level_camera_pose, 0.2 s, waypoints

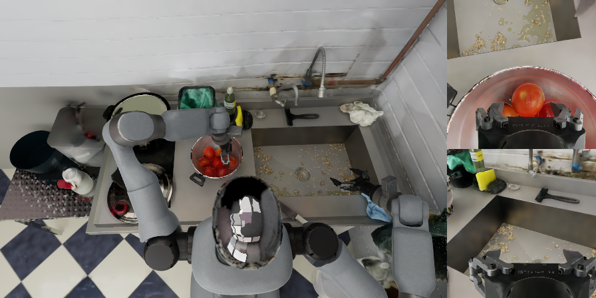R 479 983 434, -36 60 72, 90 4 42, 102. L 17 1053 543, 19 98 -3, -14 0 -99, 79. Camera 1150, -1 87 49, 100 1 0
R620746358464560572590504542102 L504763386519598497486500401079

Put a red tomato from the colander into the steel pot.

L504765385519598497486500401078
